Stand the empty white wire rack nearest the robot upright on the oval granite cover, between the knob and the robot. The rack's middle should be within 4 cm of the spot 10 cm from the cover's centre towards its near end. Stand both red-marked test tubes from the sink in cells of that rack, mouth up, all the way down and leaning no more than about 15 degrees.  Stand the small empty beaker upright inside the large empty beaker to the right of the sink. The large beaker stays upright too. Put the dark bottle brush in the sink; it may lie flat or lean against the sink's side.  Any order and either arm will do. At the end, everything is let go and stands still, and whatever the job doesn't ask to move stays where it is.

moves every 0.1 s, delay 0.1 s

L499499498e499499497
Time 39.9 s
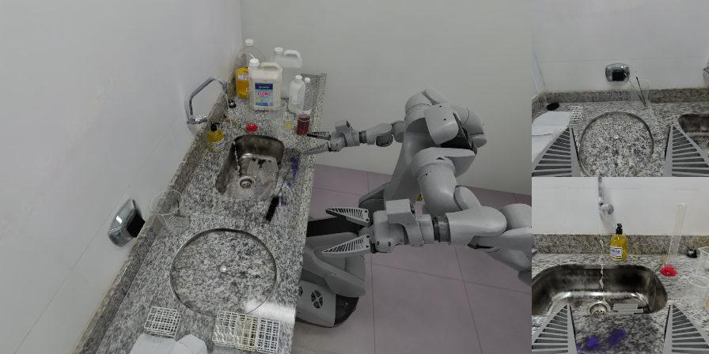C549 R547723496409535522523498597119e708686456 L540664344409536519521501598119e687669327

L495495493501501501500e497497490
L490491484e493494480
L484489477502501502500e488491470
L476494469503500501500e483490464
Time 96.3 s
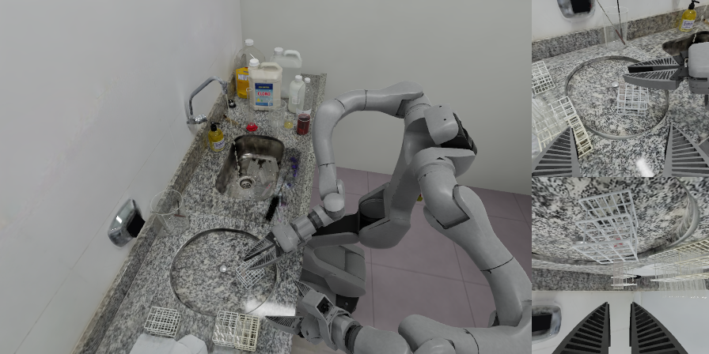C549 R487718345416529455547500412026e559663464 L513712315442564551567500575118e645658284

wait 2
R504493513497504497500
R508487526494509493500
R506487528494509493500
R505491529494509493500
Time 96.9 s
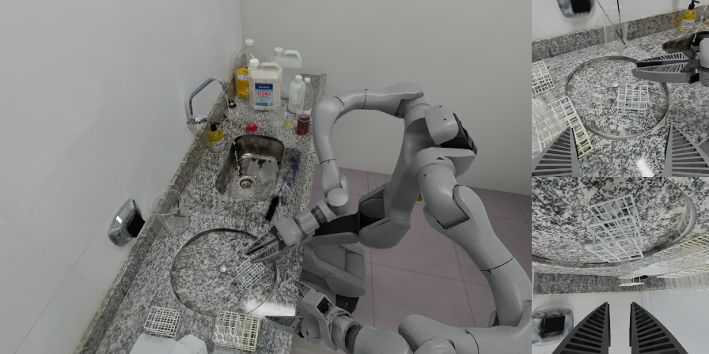C549 R489716350414532460540493409026e559663467 L513712315442564551567500575118e645658284

R504493533493511492500
R503497536492512490500
R503501538492513490500
R502502527495509493500e499491508
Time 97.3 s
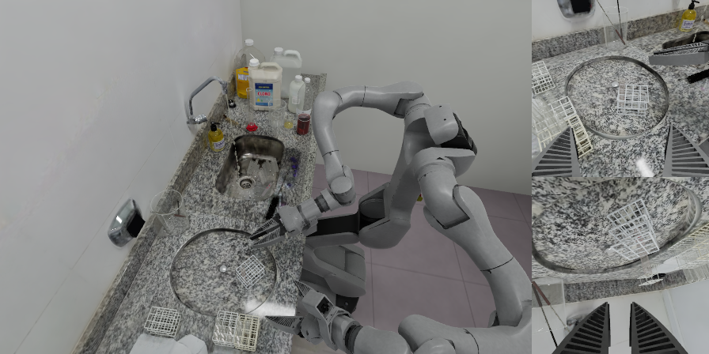C549 R491713363413539470525481405026e558661472 L513712315442564551567500575118e645658284

R502503525494508493500e497480506
R501502532493511492500
R500498526494509494500
R500499528494509494500
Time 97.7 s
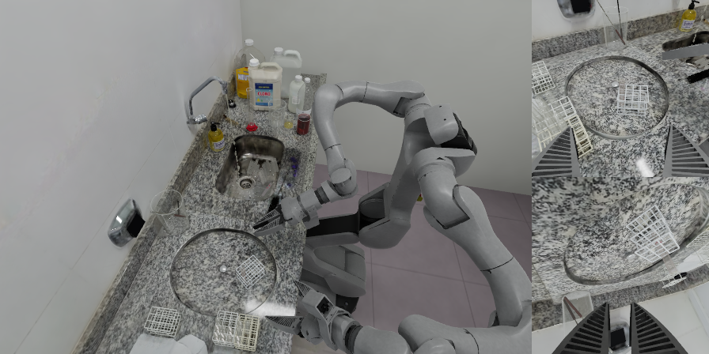C549 R492715375415547477509471405026e558655476 L513712315442564551567500575118e645658284

R501503536493512491500e500483513
R500501529494510493500
R499500528494509494500
R501503534493511491500e503488517
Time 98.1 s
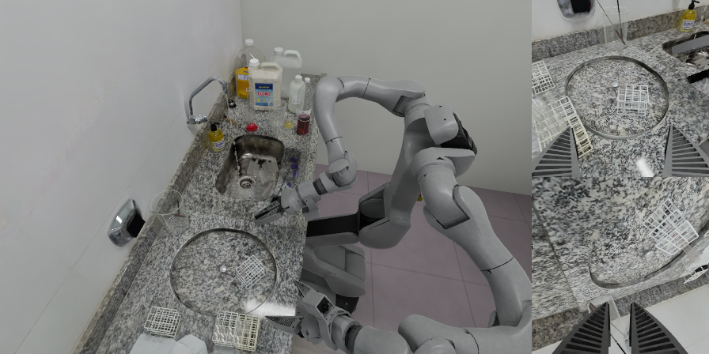C549 R493716386417554485494464407026e558650480 L513712315442564551567500575118e645658284

R501503530494510493500e502484512
R499497527493510495500
R501502534493511492500
R501502529494510493500e505491517
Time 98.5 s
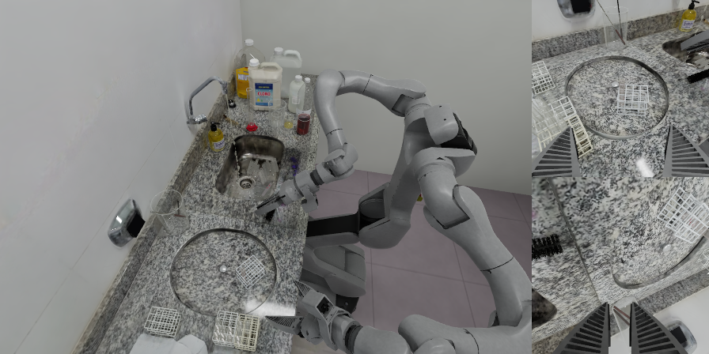C549 R494717396421561490479458411026e559647485 L513712315442564551567500575118e645658284

R501505531494510492500e505488516
R500500533492511492500
R499498528494510494500
R501503530494510493500
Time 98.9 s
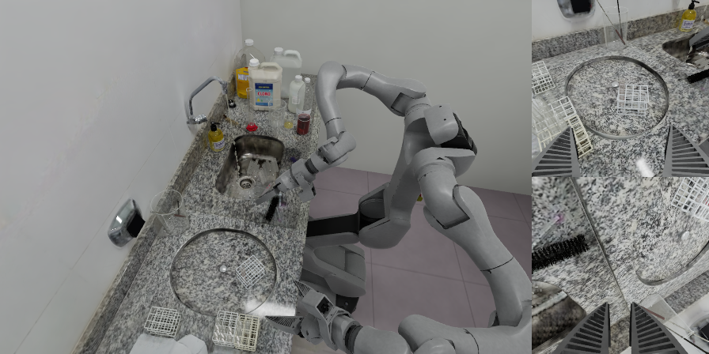C549 R495719410429570495460454421026e562645494 L513712315442564551567500575118e645658284

R503506535493512491500e510495523
R502506530494510493500e509489518
R498498529494510495500
R500501535493512492500
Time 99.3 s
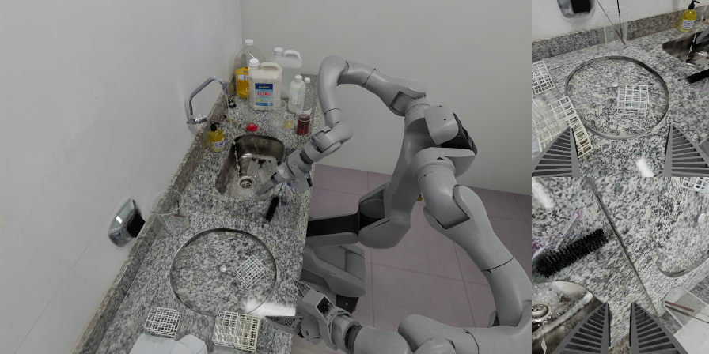C549 R496721421436577499445453431026e565644502 L513712315442564551567500575118e645658284

R501503529494510493500
R503506531495510492500e513495519
R504506535493511490500e515493521
R497498528494509495500
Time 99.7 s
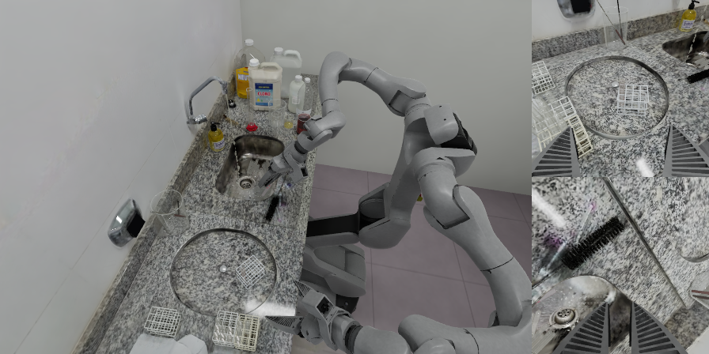C549 R498723433446584500430456444026e570645510 L513712315442564551567500575118e645658284

R498501530494510494500
R502505533493512491500
R502506529495510493500e513497514
R503508528494510492500e513496513
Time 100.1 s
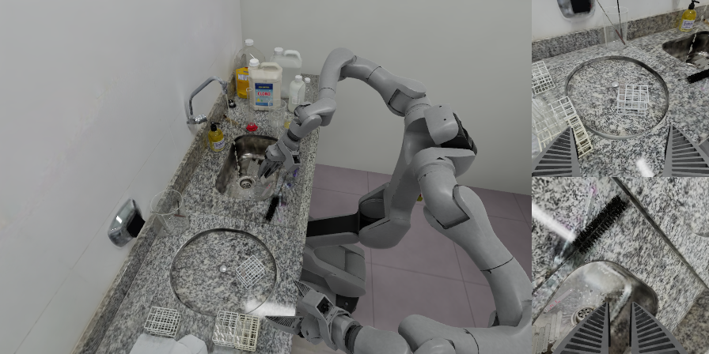C549 R498723444453588500420458457026e575645516 L513712315442564551567500575118e645658284

R500505533493512491500
R498502526495509494500
R502508525494509493500
R505512530492512490500
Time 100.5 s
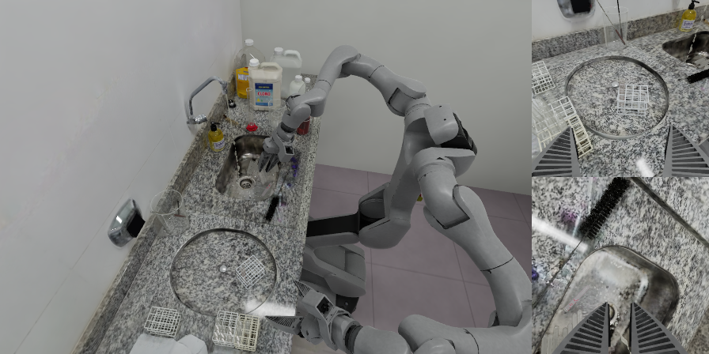C549 R499726455464593498410465473026e581645522 L513712315442564551567500575118e645658284

R503510524495510493500
R502512523495510493500e507499506
R504516527492512490500e508500506
R498508522494509494500
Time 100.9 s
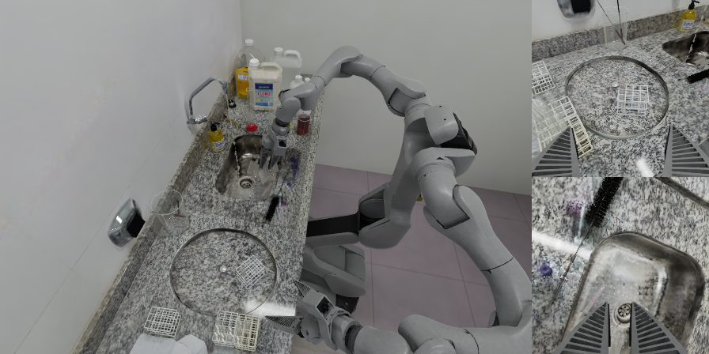C549 R501731465476597494404475489026e584647524 L513712315442564551567500575118e645658284

R500511520495509494500
R505520523492512490500
R504526527491515488500
R504529526491515488500
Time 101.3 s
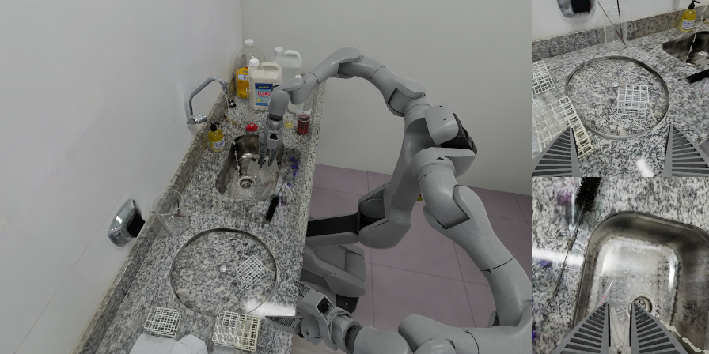C549 R501736475485598488401486506026e586649526 L513712315442564551567500575118e645658284

R503519514494509493500e499502499
R503521512494508493500e497503497
R498522515493511492500
R501520512495509493500
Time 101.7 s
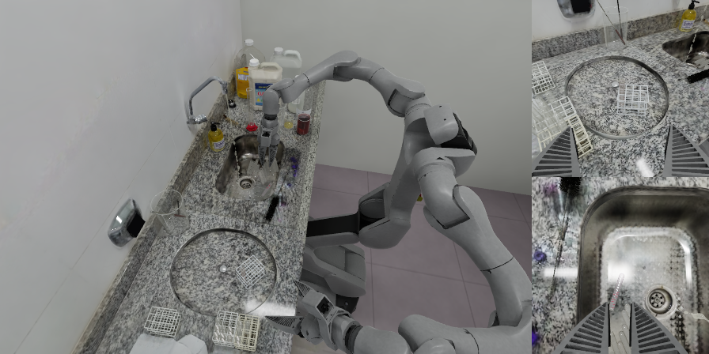C549 R502746482495598479402500522026e585652525 L513712315442564551567500575118e645658284

R503523510495509493500
R503527511493511491500
R504531514493512490500
R503530511493510491500
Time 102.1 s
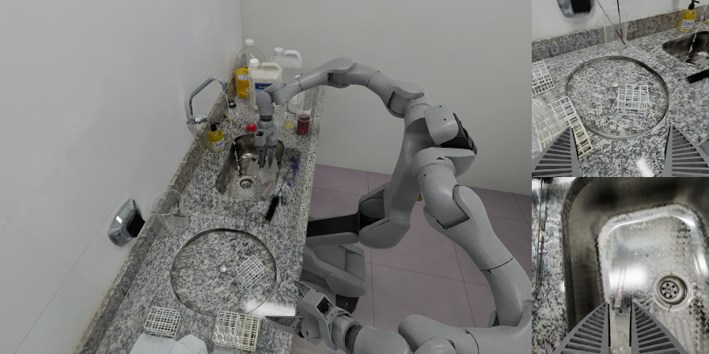C549 R503755487502596472407513536026e583659522 L513712315442564551567500575118e645658284

R503530507493509492500
R504530505494508493500e489517484
R503520501497505496500e493507490
R499514498
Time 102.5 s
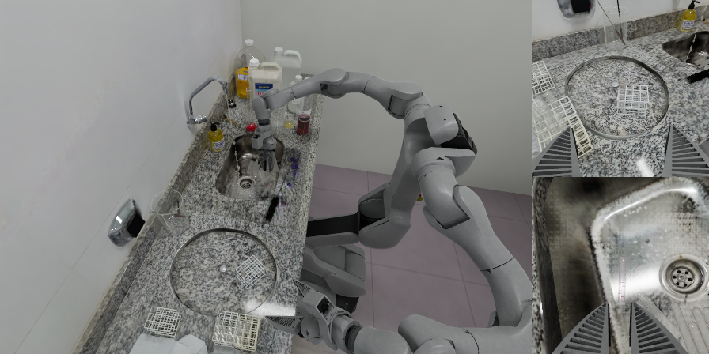C549 R505766491509593463414526545026e579666516 L513712315442564551567500575118e645658284

R499515495499501500500
R502517495
R501514495
R500511495499501500500
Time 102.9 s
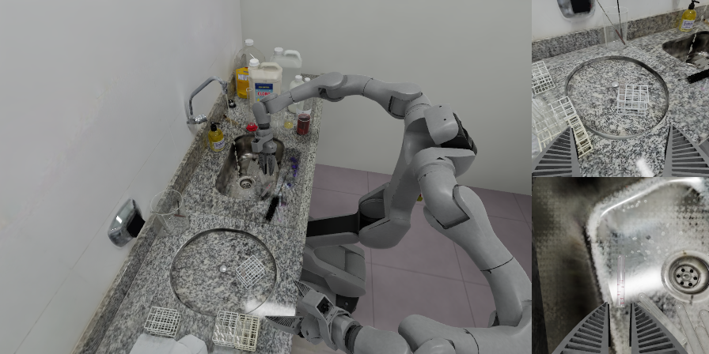C549 R505771490509592463415527546026e578668514 L513712315442564551567500575118e645658284

R500509496
R500508497e497499496
R499506497e496498496
R495503499500501500500
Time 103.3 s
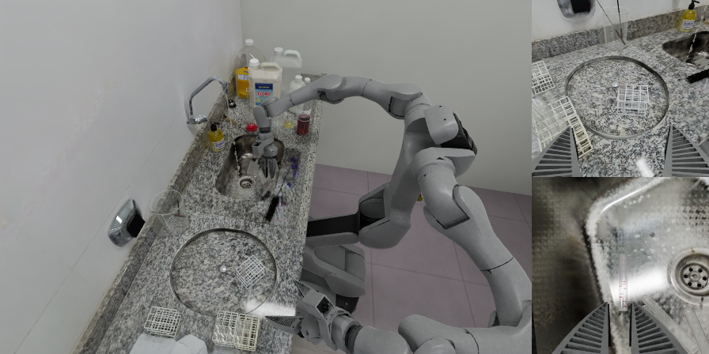C549 R506776488509592462416528546026e578670513 L513712315442564551567500575118e645658284

R497504499
R501506497
R501504497
R500502499
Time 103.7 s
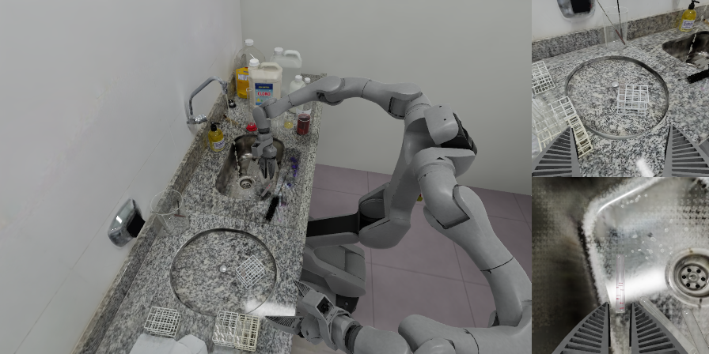C549 R505777488509592462416528547026e577671512 L513712315442564551567500575118e645658284

R499501499
hold
R500509497
R501515495
R502516494
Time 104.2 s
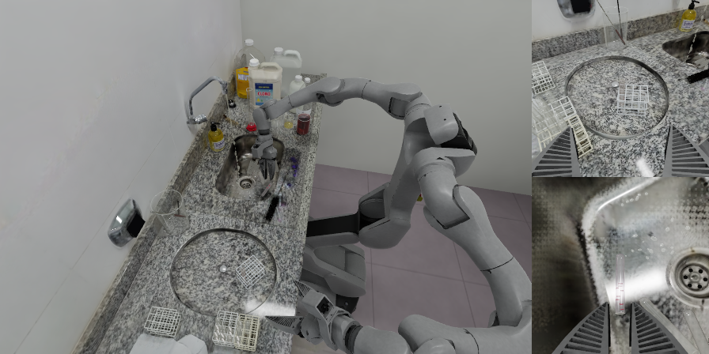C549 R506779487509592462416528547026e577672511 L513712315442564551567500575118e645658284

R501510496
R501508496
R500508496
R500506496
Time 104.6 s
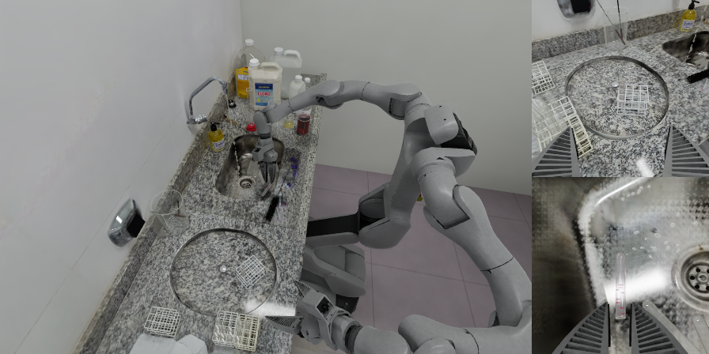C549 R506783486509592462416528547026e577674510 L513712315442564551567500575118e645658284

R499505497
R499505497
R499504497e499497501
R499504497500501500495e499496501
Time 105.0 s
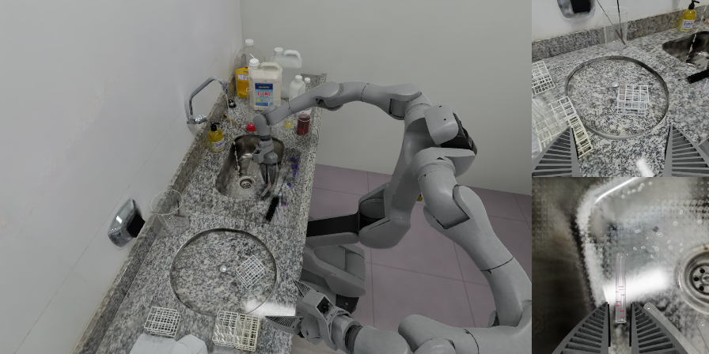C549 R507785485509592462416528547026e577675509 L513712315442564551567500575118e645658284

R495501499501501501495
R497502499500500501492
R500504499500500500492
R501503499500500500492
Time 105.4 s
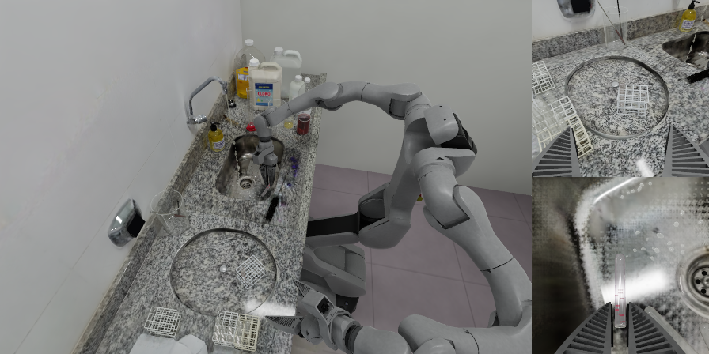C549 R506787484509592462416528547018e576675509 L513712315442564551567500575118e645658284

R501502499500500500494
R501501500500501500495
R500501501500501500495
R500501502501500500495
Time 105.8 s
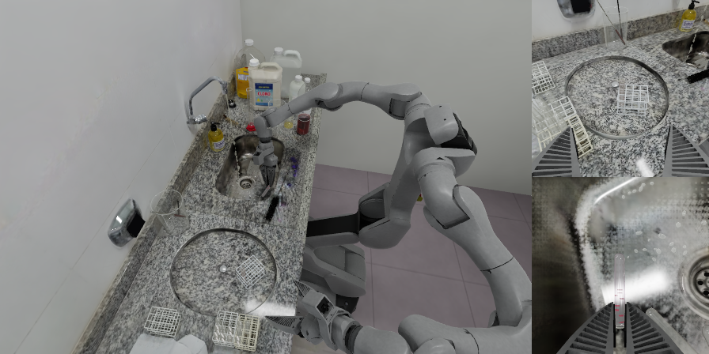C549 R506787483509592461416528547012e576675509 L513712315442564551567500575118e645658284

R500501502501500500506
R501501502
R501501502
R501501503
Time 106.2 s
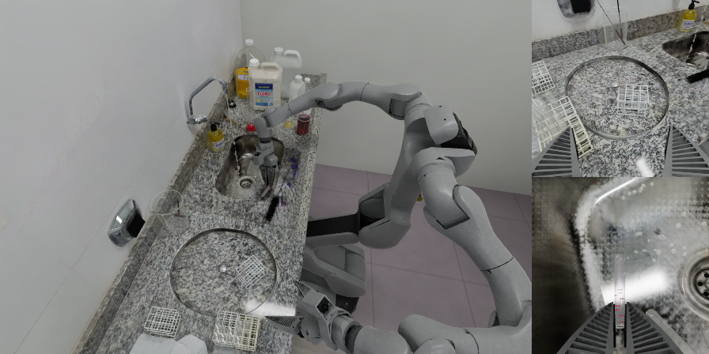C549 R506787483509592461416528547012e576675509 L513712315442564551567500575118e645658284

R501501503
R501501503
R500501503
R500501503
R501501502
R502501501
hold
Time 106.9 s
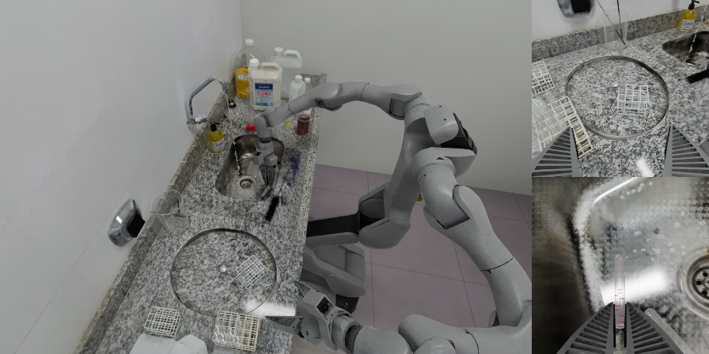C549 R506787483509592462416528547012e576675509 L513712315442564551567500575118e645658284

hold
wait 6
R498485502
R496469503501499501500
R492462498502496504500
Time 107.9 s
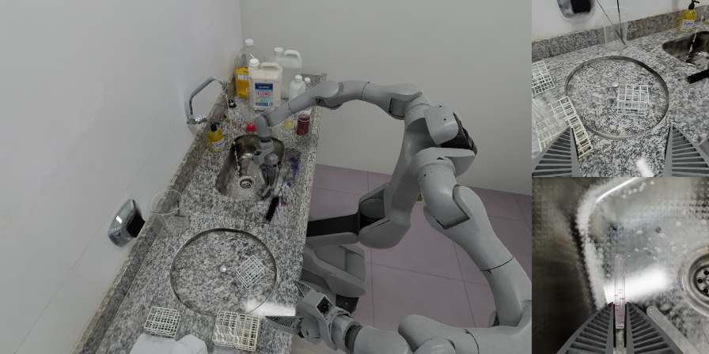C549 R507786484509592462416528547012e576674510 L513712315442564551567500575118e645658284

R492464496504494506500
R493465492505492507500
R493465491506491508500
R492462488506489510500
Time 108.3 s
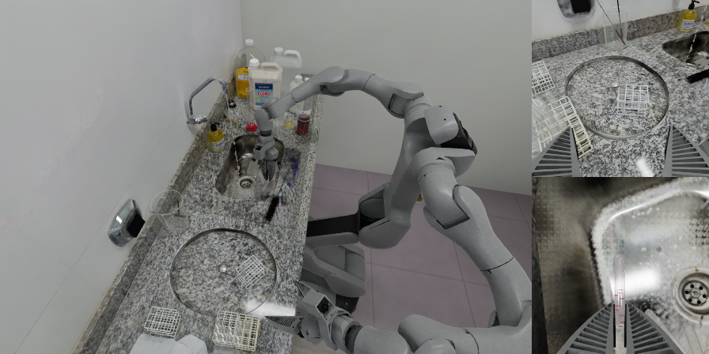C549 R505772481506595469410519540012e578661517 L513712315442564551567500575118e645658284

R492459487507488511500
R492455486508487511500
R492453485508486512500
R492455483508486512500e506476506
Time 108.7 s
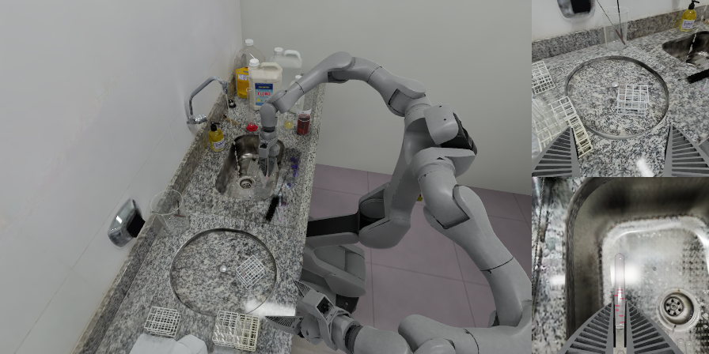C549 R503757476496598479403502525012e581649522 L513712315442564551567500575118e645658284

R493457482508486512500e505480504
R494461478508486511500
R494463477508486512500
R493466474508486512500
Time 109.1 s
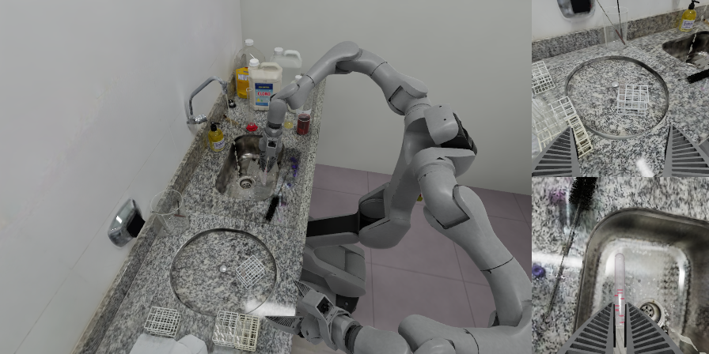C549 R501742469484598489401484504012e583640523 L513712315442564551567500575118e645658284

R494470473509486512500
R495473471509486512500
R496475469509486511500
R496478468509486511500
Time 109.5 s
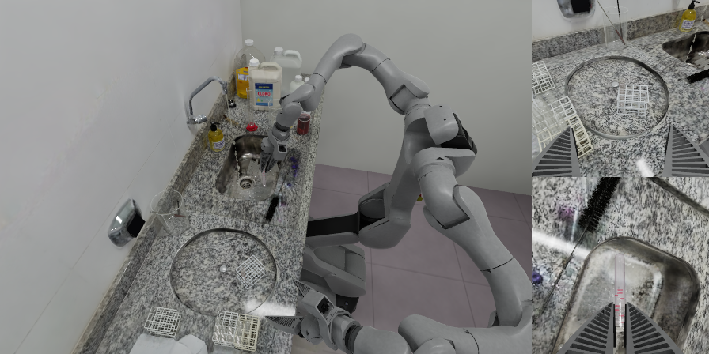C549 R499731459469595496407469483012e581632520 L513712315442564551567500575118e645658284

R495480466509485512500e487491485
R496482463508485511500e486493483
R500488463508486510500
R499493476505491506500
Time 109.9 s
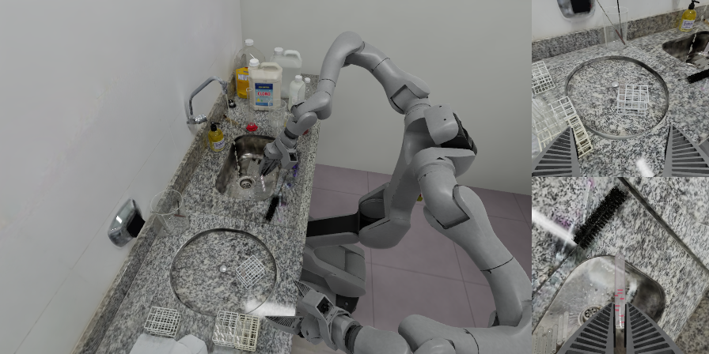C549 R497724446455589500418458460012e576627514 L513712315442564551567500575118e645658284

R499492475505491506500
R497490469507489509500
R499494476506491507500
R499496475506491507500
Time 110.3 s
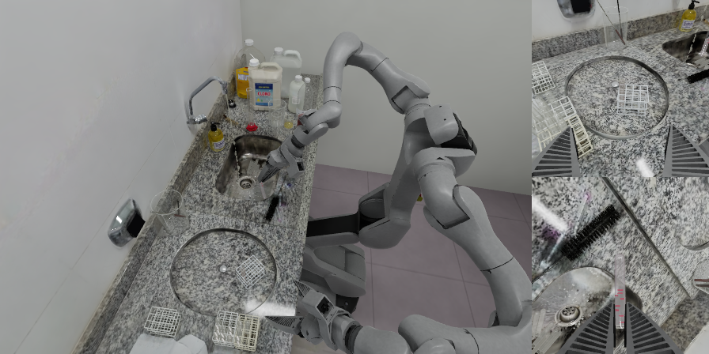C549 R496721435446584501429454447012e571624506 L513712315442564551567500575118e645658284

R497493468507489509500
R500495474505491506500
R500495474506491507500
R497493468507489509500
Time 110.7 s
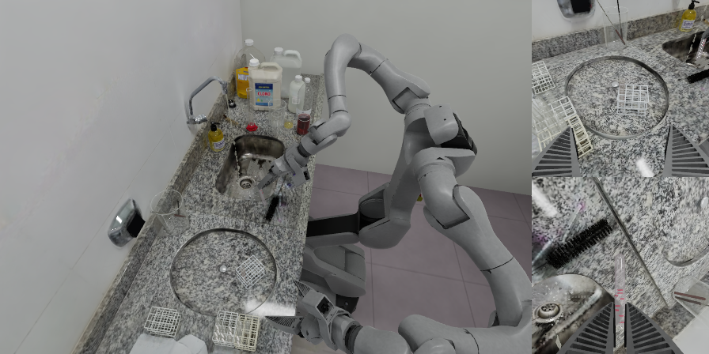C549 R496719425437578500441452435012e567622498 L513712315442564551567500575118e645658284

R500496474505491507500
R499495474506491507500
R498493468508488509500
R498494474505491507500
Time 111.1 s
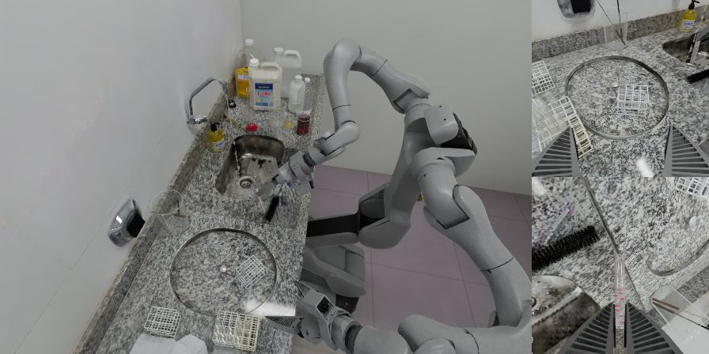C549 R495718416431572498453452425012e564620489 L513712315442564551567500575118e645658284

R498495475505491507500
R497493468507489509500
R499494474506492507500
R498494473506491507500
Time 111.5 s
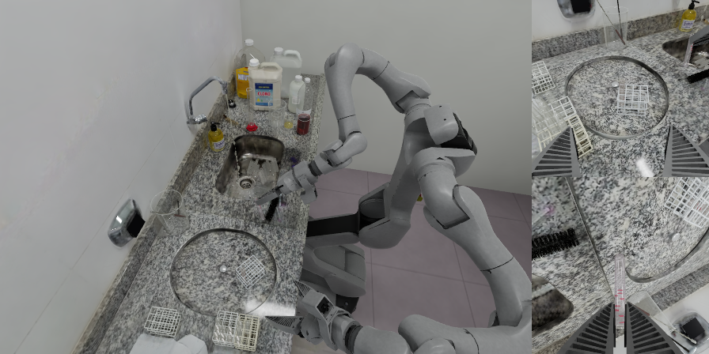C549 R494715404423563492472456415012e562617476 L513712315442564551567500575118e645658284

R497493468507489509500
R499494474505491507500
R499494474506491507500
R497493468507489509500
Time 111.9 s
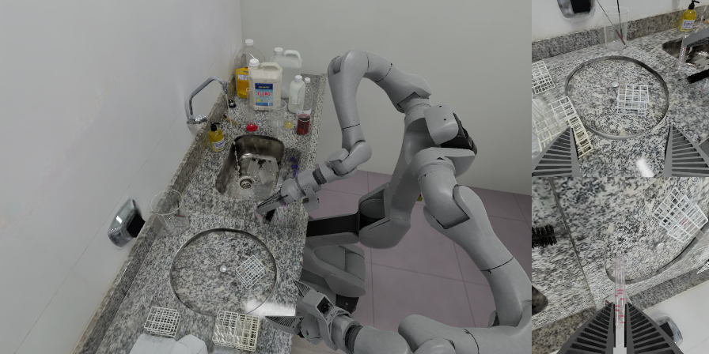C549 R494714394419557488486460410012e562616467 L513712315442564551567500575118e645658284

R499495473505491507500
R499496477505492506500
R497494475506491508500
R499496475505491507500
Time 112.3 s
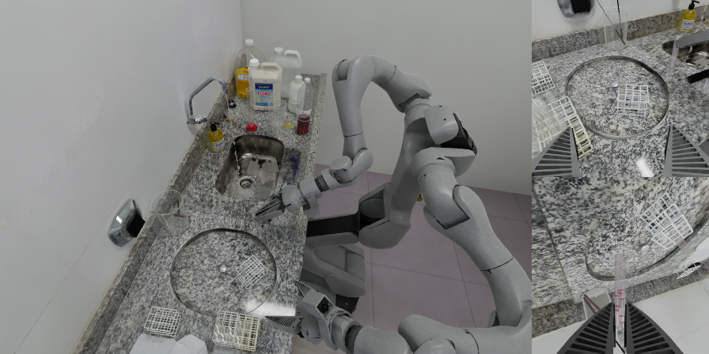C549 R493712385415550482501466406012e564614458 L513712315442564551567500575118e645658284

R501498479504493505500e500504490
R499498482504494504500e499506493
R500502485504495504500
R501503483505494504500
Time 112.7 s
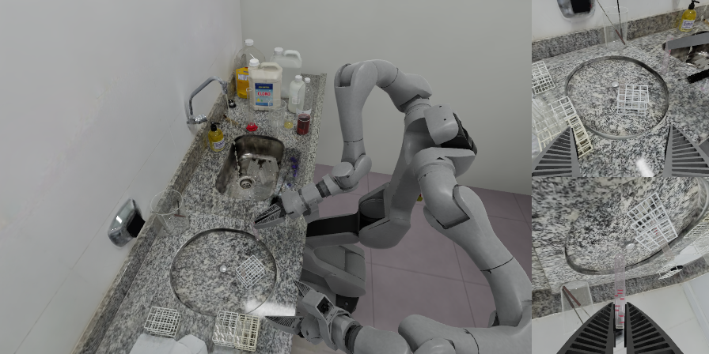C549 R492709376413543475514472405012e565615453 L513712315442564551567500575118e645658284

R500501480505494505500
R499501477506492506500e496513496
R500504476506492506500e492521503
R499510477506492506500
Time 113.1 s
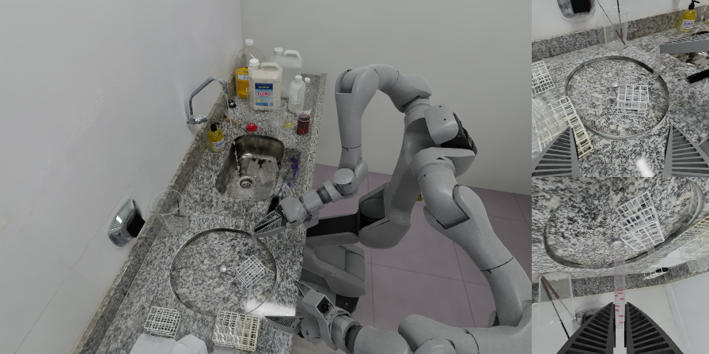C549 R492708366413536468527482406012e564618449 L513712315442564551567500575118e645658284

R499510477506492506500
R500510483505494504500
R500508487504496503500
R500507488504496503500
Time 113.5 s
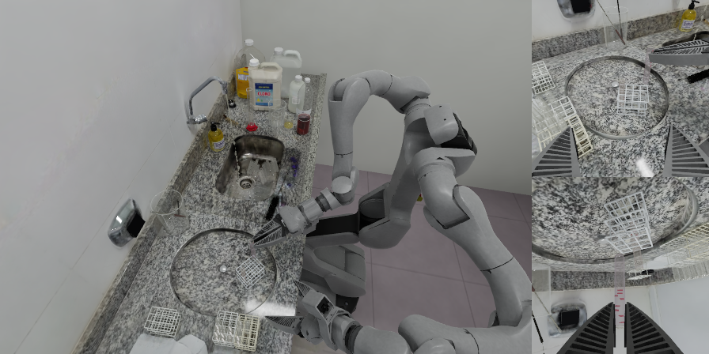C549 R491710357414531461538490408012e562626450 L513712315442564551567500575118e645658284

R499507489504496503500
R499506492503497502500
R500505494502498501500
R500503495502498502500e495515509
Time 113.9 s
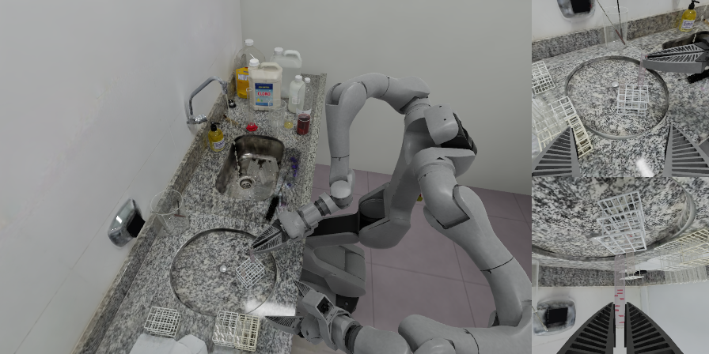C549 R491712353415529457544495410012e561630451 L513712315442564551567500575118e645658284

R499503495503498502500e494517512
R498505498
R499504496501499501500
R500502495
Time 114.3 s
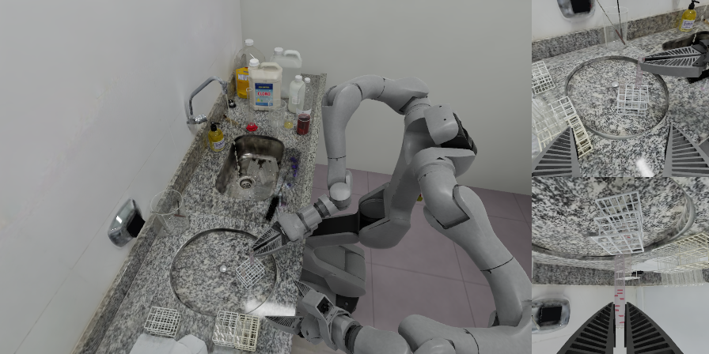C549 R491712351415528455546498411012e559635453 L513712315442564551567500575118e645658284

R500502497e497512508
Re497511509
R498503504
R499501501
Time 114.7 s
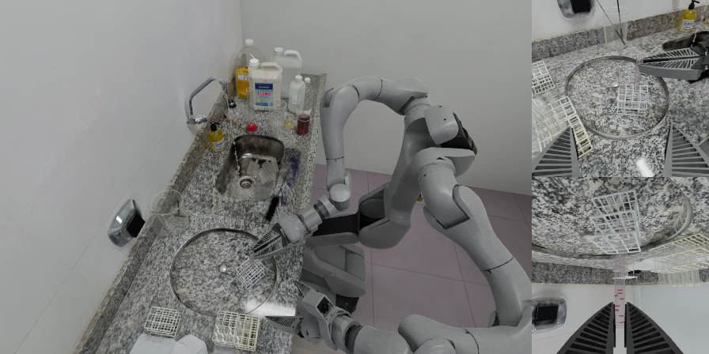C549 R491713350415528454547499412012e559637455 L513712315442564551567500575118e645658284

hold
hold
hold
hold
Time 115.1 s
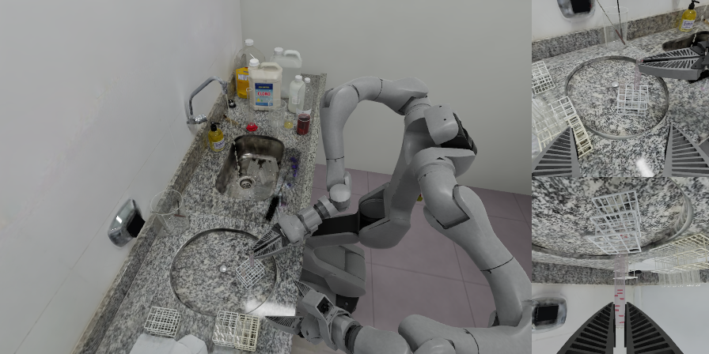C549 R491713350415528454547499412012e559638455 L513712315442564551567500575118e645658284

hold
R500505501
R501511501
R501515500
R501515498e497528510
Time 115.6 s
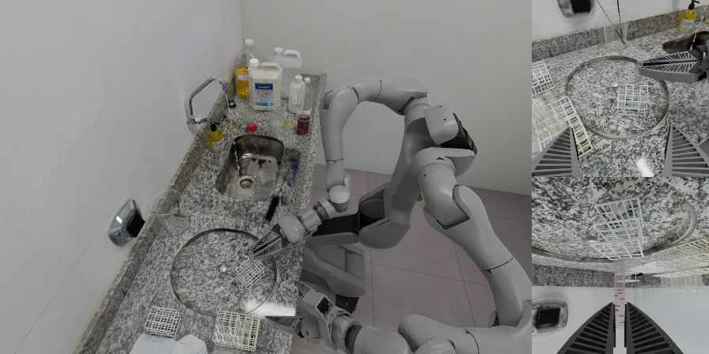C549 R491715351415528455547500412012e558639455 L513712315442564551567500575118e645658284

R501517498e497534513
R500523503
R501519501
R501514499e501523508
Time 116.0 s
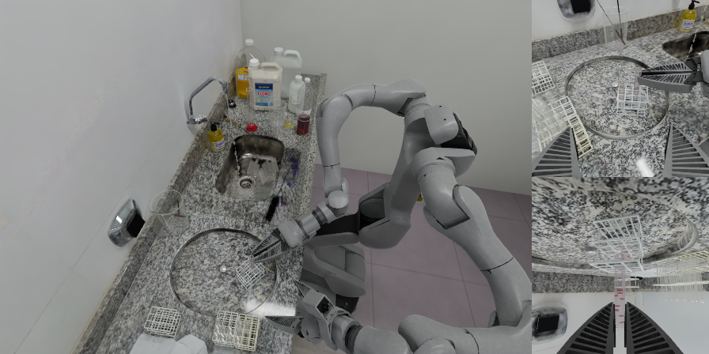C549 R491721350415528455547499412012e558649457 L513712315442564551567500575118e645658284

R501511498e501524511
R500513503
R501509501
R501506500
